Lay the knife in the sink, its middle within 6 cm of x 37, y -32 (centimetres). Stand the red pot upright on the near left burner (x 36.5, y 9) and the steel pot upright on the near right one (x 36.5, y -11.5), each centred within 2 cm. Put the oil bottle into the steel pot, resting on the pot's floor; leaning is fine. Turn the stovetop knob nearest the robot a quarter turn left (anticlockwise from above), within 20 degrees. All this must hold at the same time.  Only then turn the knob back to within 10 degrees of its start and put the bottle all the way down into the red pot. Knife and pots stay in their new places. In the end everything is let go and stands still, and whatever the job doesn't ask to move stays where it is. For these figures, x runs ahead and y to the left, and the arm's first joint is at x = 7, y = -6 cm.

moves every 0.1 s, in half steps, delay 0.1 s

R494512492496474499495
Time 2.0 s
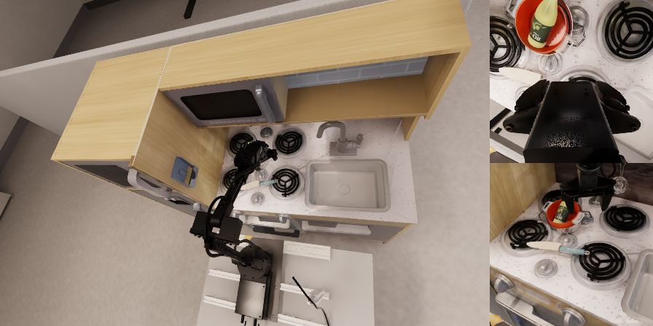C559 R452690339492598519409501458056

R494516487495452496495
R487532478492426493489
R481546470489404490492
R475550470490400488488
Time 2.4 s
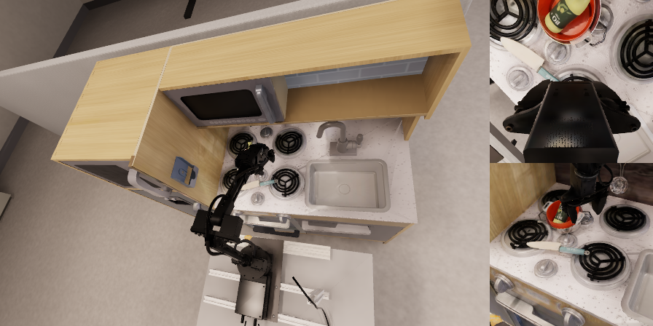C559 R451694335490599511437503422047

R477550470493400485491
R480544478497414486490
R481540481498430489494
R489534490501458492500
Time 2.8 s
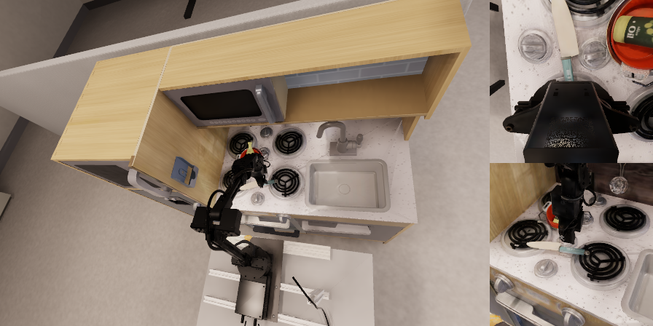C559 R447704329496600500502500400033

R494532494501478496500
R497516501501490498500
R500506500
hold
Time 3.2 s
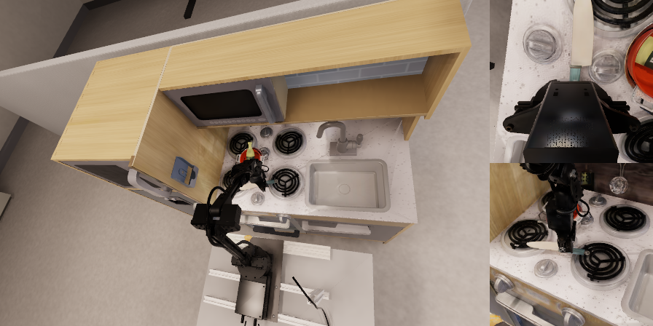C559 R445709327499600499518499402032

R501498504
R501498504
R501498504
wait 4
R499512504
R499528502
R500532500502502501500
R498526499
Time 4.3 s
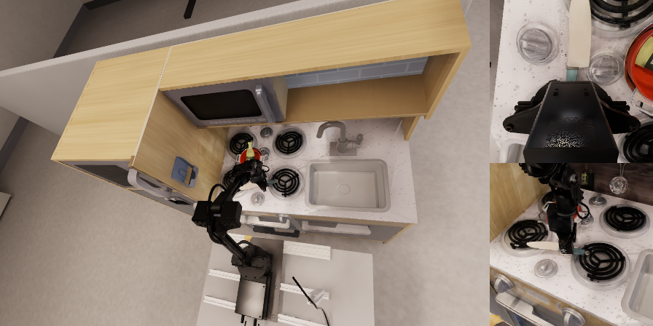C559 R446712329500600501518501402032

R498516495497502501468
R499508496497502501468
R499502496499502502482
R499502496499502502488
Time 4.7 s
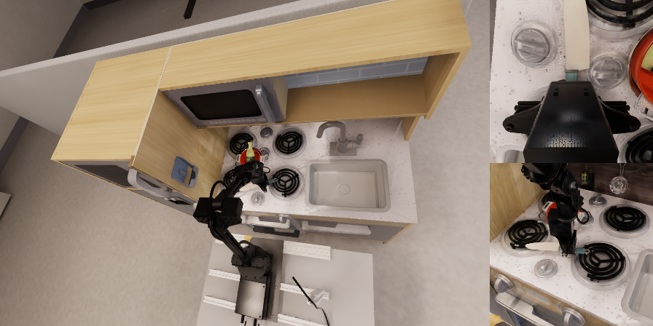C559 R446715329500600501518501402013

R499502496497500501488
R499502497500500500488
R501468498
R502434501
R537420498502502501490
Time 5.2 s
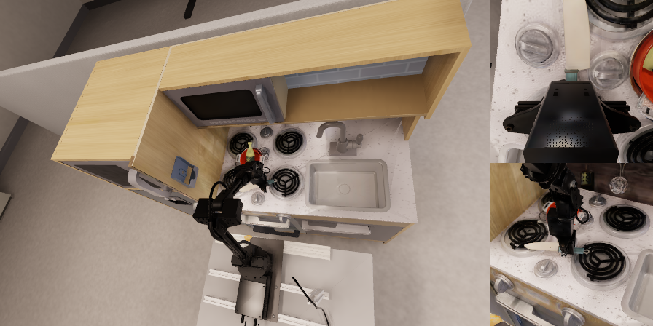C559 R445712327499600499518499402013

R572420496504504499490
R607462498505508498490
R630506493504512499490
R635528491502512501490
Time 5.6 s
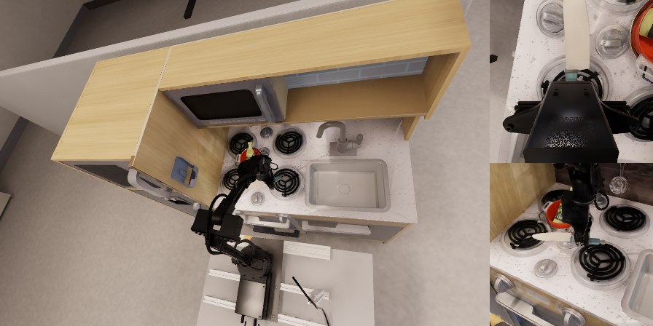C559 R457702326499600499519499402013

R637534492500514500490
R634532495501514498490
R634532493503512499490
R632534492503510499490
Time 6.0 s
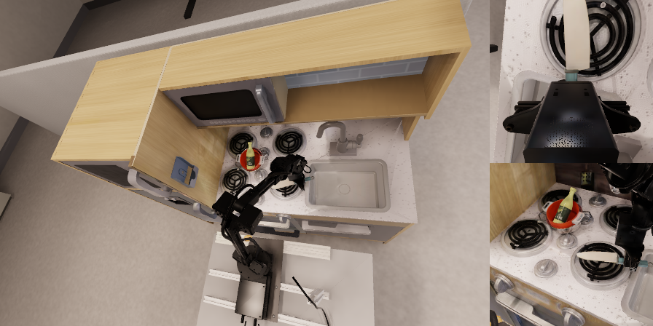C559 R482709325498600498515499401013

R635534491500512500490
R625544489500512500490
R616556490500510500490
R589564487499508502490
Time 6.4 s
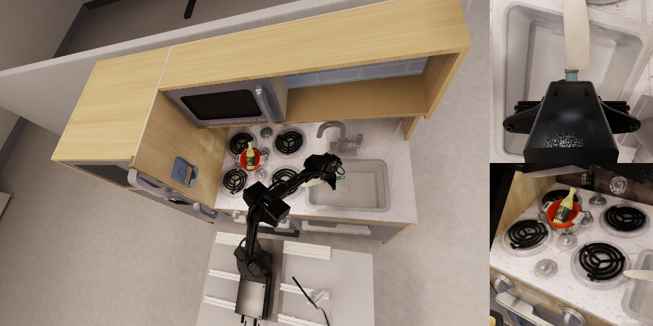C559 R506717325499600500509500400013

R565566489
R541568491
R527568497
R515552499
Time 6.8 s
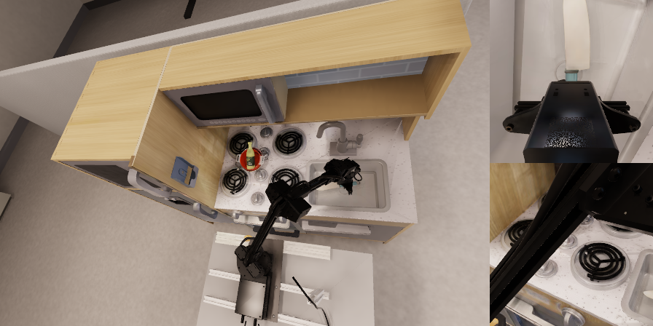C559 R517730323497600499507499400013

R511534500
R510514501503502499521
R508504501503500499521
R507504498501500498516
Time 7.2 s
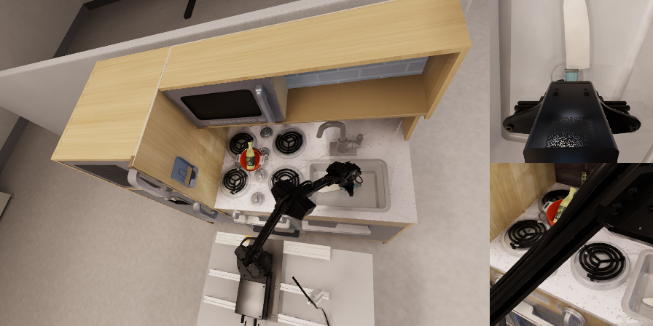C559 R518735324498600499506499400023

R505504498
R504502499
R504504499
R503502499
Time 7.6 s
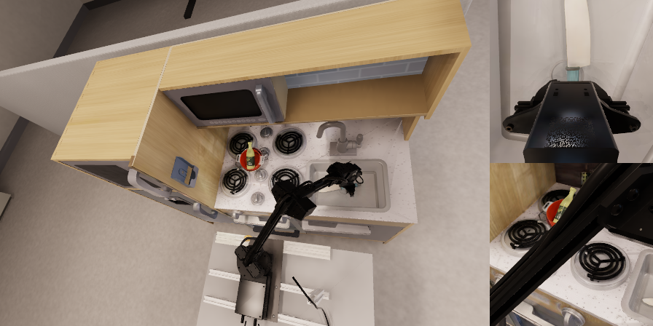C559 R518735324498600499506500400032

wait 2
R499470504
R496438505500502500500
R461416520501528503500
R427406533502554505500
R397424538501564509500
R377442547501566509500
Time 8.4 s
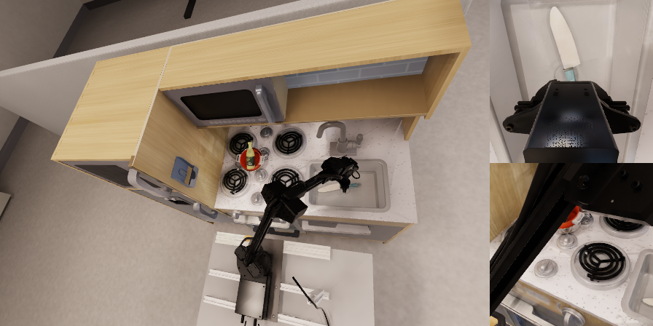C559 R512723326496600501475500403032

R371450547501566509500
R373448546504568508500
R376448545506568506500
R376448545508568507500
